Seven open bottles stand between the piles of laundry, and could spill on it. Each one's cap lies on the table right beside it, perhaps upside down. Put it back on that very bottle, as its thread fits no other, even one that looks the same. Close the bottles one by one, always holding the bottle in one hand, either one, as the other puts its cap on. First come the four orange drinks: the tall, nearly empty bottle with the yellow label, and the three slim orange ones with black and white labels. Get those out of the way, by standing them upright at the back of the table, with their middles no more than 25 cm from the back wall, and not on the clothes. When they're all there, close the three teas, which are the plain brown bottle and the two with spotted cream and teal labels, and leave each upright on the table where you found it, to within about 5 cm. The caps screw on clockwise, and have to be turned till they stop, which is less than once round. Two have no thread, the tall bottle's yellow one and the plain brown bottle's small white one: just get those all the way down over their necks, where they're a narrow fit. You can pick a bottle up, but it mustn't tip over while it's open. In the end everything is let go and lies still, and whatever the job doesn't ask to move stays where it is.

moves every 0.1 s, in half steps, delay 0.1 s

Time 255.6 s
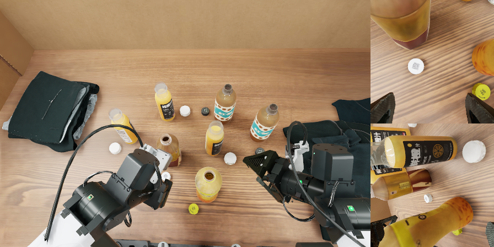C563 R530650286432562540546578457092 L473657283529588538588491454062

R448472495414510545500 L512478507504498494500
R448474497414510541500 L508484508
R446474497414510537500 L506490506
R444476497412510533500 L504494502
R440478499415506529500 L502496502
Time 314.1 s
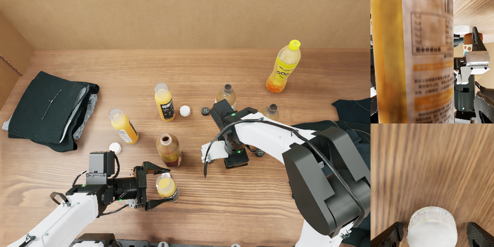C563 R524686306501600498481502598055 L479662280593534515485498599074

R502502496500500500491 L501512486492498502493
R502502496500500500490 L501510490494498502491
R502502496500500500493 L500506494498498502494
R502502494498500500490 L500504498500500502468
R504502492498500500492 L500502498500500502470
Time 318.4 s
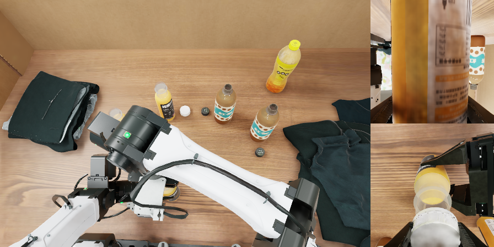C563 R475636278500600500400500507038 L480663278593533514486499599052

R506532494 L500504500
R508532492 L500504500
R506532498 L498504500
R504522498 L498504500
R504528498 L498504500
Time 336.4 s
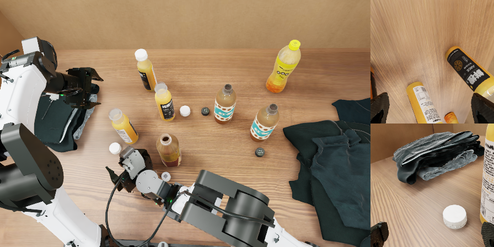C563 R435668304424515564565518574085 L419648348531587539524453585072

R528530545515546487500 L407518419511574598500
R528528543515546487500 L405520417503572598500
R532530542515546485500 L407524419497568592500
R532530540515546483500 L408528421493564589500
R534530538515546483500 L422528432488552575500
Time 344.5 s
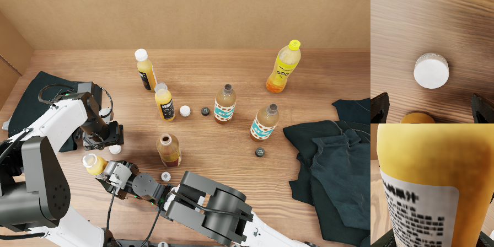C563 R422670293407505537537500593053 L426676315500600498598501518072

R500504494
R500504494
R500504496
R500504496
R500504496
R500504496
R500504496
R502504496
R502504498
R502504498
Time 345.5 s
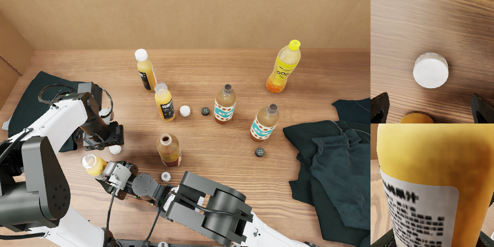C563 R422670293407505537537499593053 L426676315500600498598500518072

R502504500
R502504500
R502504500
R502504500 L498514504
R502504500 L498530508
R502504500 L498542504
R502504500 L498546500
R502504500 L498540498
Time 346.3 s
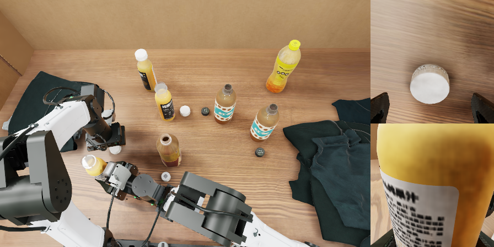C563 R422670292407505537537499593053 L426682317500600499598500518072

R502504500 L498536498
R502504500 L498520498500500498492
R502504500 L498508498500500498492
R502504500 L498502498500500500487
L496502498498500500490
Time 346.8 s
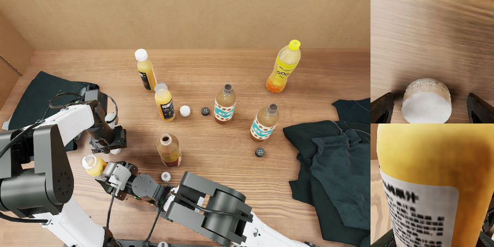C563 R422670292407505537537499593053 L427686317501600499599499517060

L496502496498498502487
L496502498498500502491
L496502498498500502489
L496502498498500500493
L498502498500500500489
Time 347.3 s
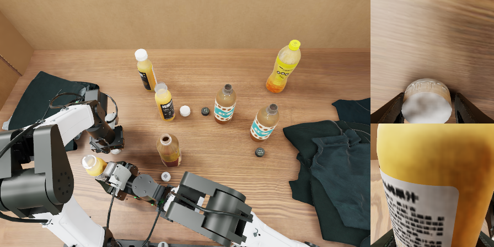C563 R422670292407505537537500593053 L427686317501600499599499517041

L500502498500500500492
L500502498500500500493
L500502498500500500493
L500480498500498500493
L500456498
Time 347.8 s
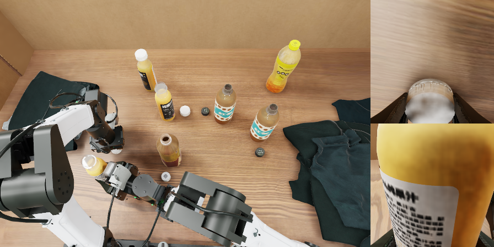C563 R422670292407505537537500593053 L427686317501600499599499517038

L502432506498482500490
L504408530504468502490
L505388550510438505490
L509378552510414505504
L516376543510398507500
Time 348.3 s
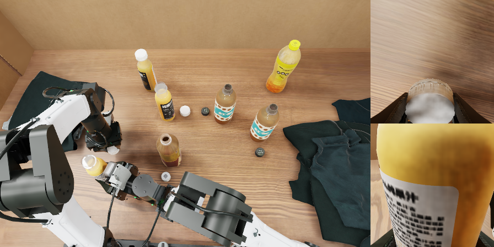C563 R422670292407505537537500593053 L428675314503599486592503538038

L518378537512388507490
L521380525514382507490
L521378519516380505504
L523376513518378505500
L525376509518378503490
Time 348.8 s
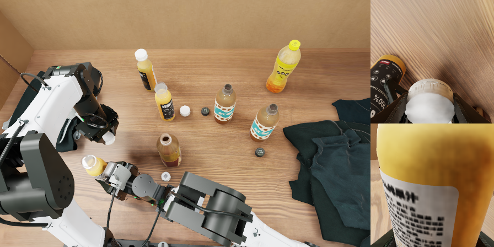C563 R422670292407505537537500593053 L430657315504599486548510587038

L522378499518378501490
L522378491518378501490
L510382469516380501504
L503386450516384501500
L490410434514404505490
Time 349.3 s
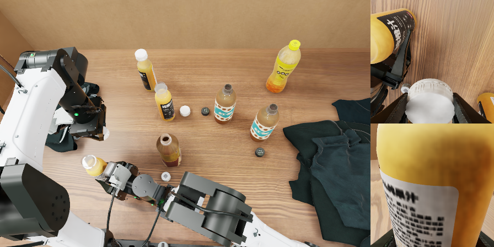C563 R422670292407505537537500593053 L432639308507599492479510597038

L478434429514424507490
L470466426508446508490
L468488426505462510504
L470498436503474512500
L471500443505480512490
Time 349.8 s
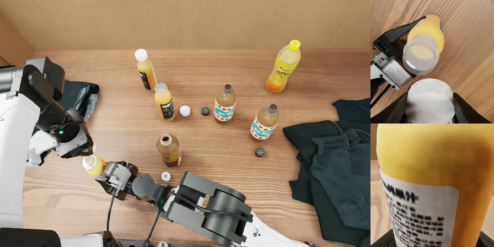C563 R422670292407505537537500593053 L428634294504600496448505585038

L478494463507486510490
L487490481508490508490
L494488494508494506504
L496488496508494504500
L496486496508496504490
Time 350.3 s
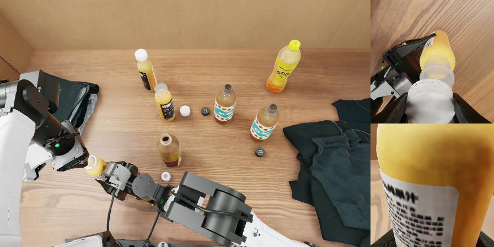C563 R422670292407505537537500593053 L426635290501600496445504583038

L496486496508496504490
L496488496506496504490
L498492498504496502504
hold
L498500500500498500490
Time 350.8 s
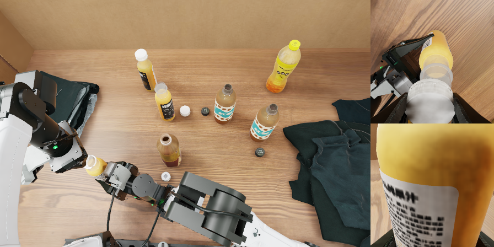C563 R422670292407505537537500593053 L425633290500600499443501582038

hold
hold
L500500500500502500504
hold
L502502508500502500490
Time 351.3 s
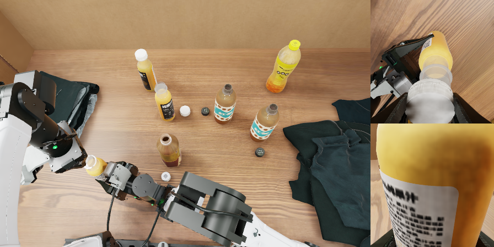C563 R422670292407505537537500593053 L425633289500600499443501582038

L503504516
L503516514500502500504
L503526510
L502532502496500498490
L504530498
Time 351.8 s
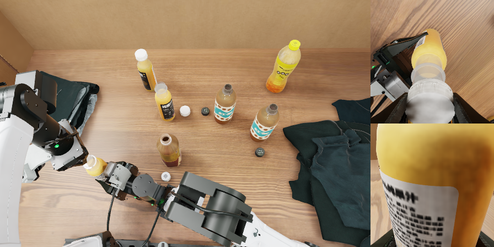C563 R422670292407505537537500593053 L425636291499600501443499582038

L504526498496502498504
L506526498
L506526498498502498490
L504528498
L498528498
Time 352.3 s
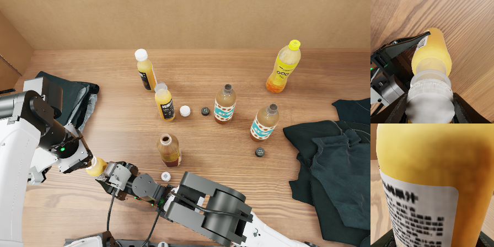C563 R422670292407505537537500593053 L426641291501600500443500582038

L498522498496502504504
R500500502500500498507 L498520498494502502490
L498520498492502502489
L498520498492502502490
L498520498492502502490
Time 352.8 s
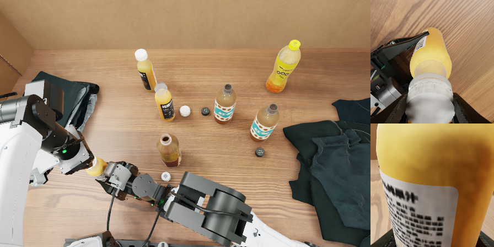C563 R422670292407505537537500593053 L426641291501600502443499582038

L498520498492502502490
L498520498492518502490
L498520498492534502490
L498520498492564502490
L498520498492588502490
L498518498494608504490
L500518498494620504490
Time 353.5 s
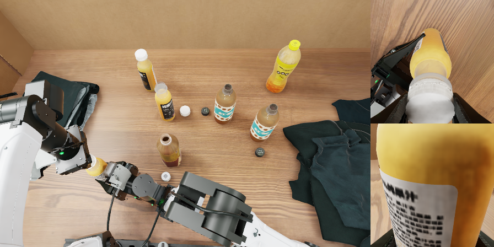C563 R422670292407505537537500593053 L425641292501600502473498596038

L500518498494628504490
L498520498492632504490
L498516498494634502490
L498514500494634502490
L500510500494630502490
